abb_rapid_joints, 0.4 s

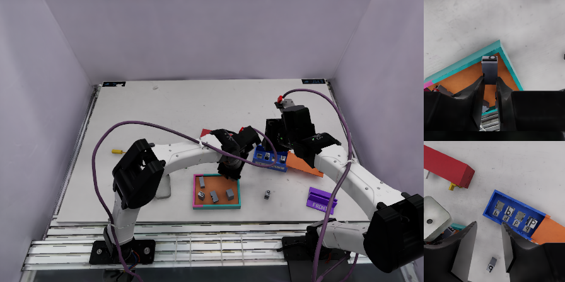R joints 20 69 49 -23 -1 15, 313 -179 158, 69 26 -67, 17 -96 -20, 36. L joints -57 116 91 -48 -8 -29, 234 -51 64, 27 -16 -95, -47 -88 1, 18. Camera -172 7 881, 56 1 -83, -2 -100 -2
T_ROB_R: MoveAbsJ [19.7,68.9,49.5,-22.5,-1.1,15.0], vmax, fine, tool0;
T_ROB_R: g_MoveTo 35.9;
T_ROB_L: MoveAbsJ [-57.3,116.4,90.6,-47.9,-7.9,-28.6], vmax, fine, tool0;
T_ROB_L: g_MoveTo 18.4;

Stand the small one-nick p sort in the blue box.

T_ROB_R: MoveAbsJ [15.1,93.6,83.2,-61.8,-16.4,39.3], vmax, fine, tool0;
T_ROB_R: g_MoveTo 36.0;
T_ROB_L: MoveAbsJ [-55.6,97.4,69.7,-6.4,-11.1,2.7], vmax, fine, tool0;
T_ROB_L: g_MoveTo 0.0;
